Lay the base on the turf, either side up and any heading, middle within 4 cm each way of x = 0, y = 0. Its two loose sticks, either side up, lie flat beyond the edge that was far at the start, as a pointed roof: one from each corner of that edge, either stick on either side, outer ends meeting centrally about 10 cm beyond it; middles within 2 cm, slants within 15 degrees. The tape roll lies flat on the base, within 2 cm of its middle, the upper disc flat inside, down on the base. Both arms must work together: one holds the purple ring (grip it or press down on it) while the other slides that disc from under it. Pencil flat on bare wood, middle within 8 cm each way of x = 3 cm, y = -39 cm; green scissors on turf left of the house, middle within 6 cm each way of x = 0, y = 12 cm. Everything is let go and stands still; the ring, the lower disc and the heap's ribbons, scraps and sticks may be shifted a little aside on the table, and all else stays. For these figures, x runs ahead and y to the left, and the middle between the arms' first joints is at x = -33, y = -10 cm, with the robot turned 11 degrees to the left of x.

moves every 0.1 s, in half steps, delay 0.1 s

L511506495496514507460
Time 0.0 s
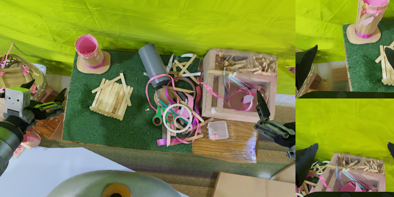C578 R571618282487525596599502513093e563629126 L433659295520558579597499477093e352618175

L522512490492526517460
L522512490490530519460e455446574
L526512489489530519460e455438582
L520512491491530521466
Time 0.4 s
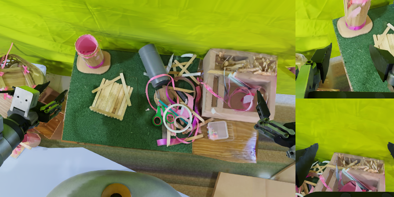C578 R571618282487525596599502513093e563629126 L438661293527567570590508457043e347610186

L526514489490532519478
L522514490490532519491e469408605
L518514491491530521500
L518514491489530521500
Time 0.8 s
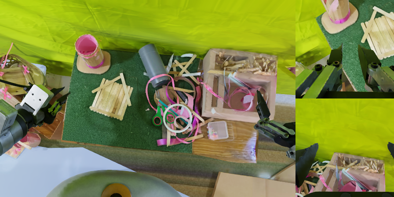C578 R571618282487525596599502513093e563629126 L444664290532575558576516437021e342596204

L522514488489532519500
L518514491489532521500e515398606
L516518490490534523500e530382614
L518518491488536526500e543380619
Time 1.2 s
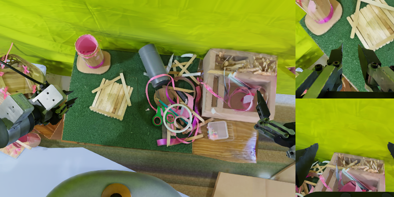C578 R571618282487525596599502513093e563629126 L450666288534582545560518422021e344578224

L514518490489538528500e557378615
L510514497491536527500e566386603
L512512497491532523500
L517514494491530521500
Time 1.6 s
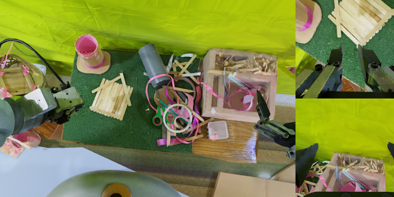C578 R571618282487525596599502513093e563629126 L455669285530591529534518408021e356558244

L519514495491530521500e584426571
L519512495491530521500e591428565
L518512497491530521500
L520512497490530519500
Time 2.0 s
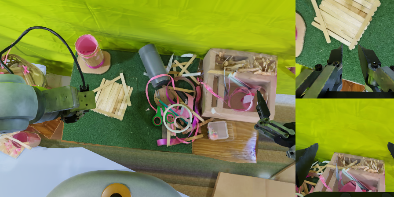C578 R571618282487525596599502513093e563629126 L460672282521596516510514401021e373546257

L520512497490530519500
L518512497492528518500e607444537
L516510500496522516500e604444527
L511508501497518513500
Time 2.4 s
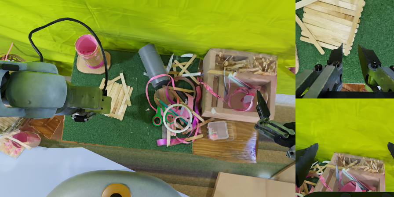C578 R571618282487525596599502513093e563629126 L465675280511599506488508401021e391537264

L504504501498510507500
L505504503497508505500e559466503
L508506498496512507500e579458502
L508504500497516511500
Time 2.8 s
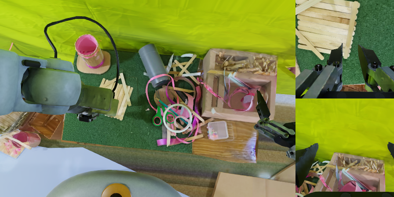C578 R571618282487525596599502513093e563629126 L467676279507600503479504402021e404532266

L508506500496514509500
L507504502498510507500
L503502503e529488499
Le518488497
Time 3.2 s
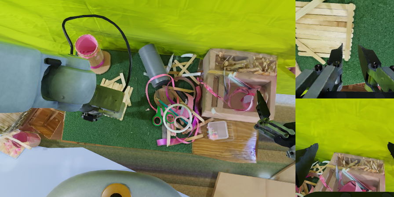C578 R571618282487525596599502513093e563629126 L468677278502600500473500404021e412529267

L499500504
L499500502
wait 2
L500520500
L500538500
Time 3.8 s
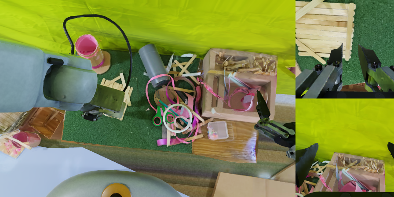C578 R571618282487525596599502513093e563629126 L468678279502600501473501404021e415530267

L497542497500502500500
L498532501
L500520500
L500518500
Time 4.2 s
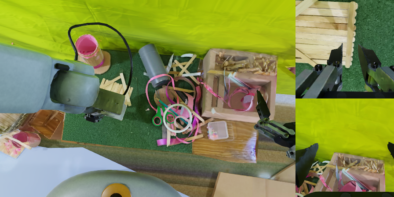C578 R571618282487525596599502513093e563629126 L468684279502600500472501404021e416534269

L500516500
L499518498
L502516499
L500516500
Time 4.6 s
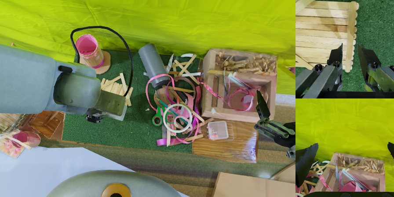C578 R571618282487525596599502513093e563629126 L468687279502600501472501404021e417536270

L500516500
L500512500
L500504500
hold
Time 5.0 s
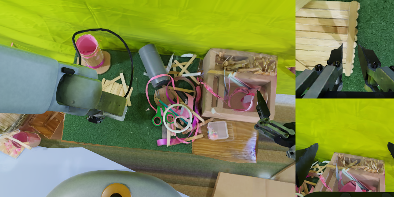C578 R571618282487525596599502513093e563629126 L468689279502600501472501404021e417538271

hold
hold
L500502500500502500486
L500502500500502500486
L499502498498500501490
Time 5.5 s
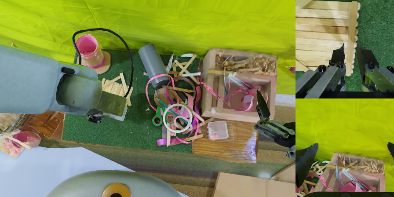C578 R571618282487525596599502513093e563629126 L468689279502600501471501404013e417538271

hold
hold
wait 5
L503498489500498500500
L505494478500494500500
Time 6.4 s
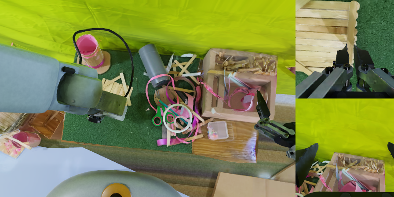C578 R571618282487525596599502513093e563629126 L468689279502600500472501404008e417539271

L510494458500488500500
L514496449499484498500
L515498445498486499500
L511498454498488501500e516496500
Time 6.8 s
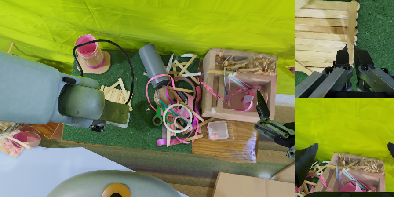C578 R571618282487525596599502513093e563629126 L470689270502600500483501402008e417539271

L511498464500490500500e526488497
L506498482
L502498485500498500500
L504498484500496500500
